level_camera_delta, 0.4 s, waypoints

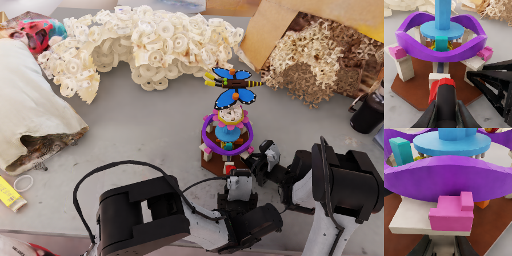R 178 718 449, -72 22 66, 68 1 73, 17. L 120 670 349, 4 25 97, 100 -6 -2, 17. Camera 752, 0 78 62, 100 0 0

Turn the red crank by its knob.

R500506497497500499494 L514497500500501495493
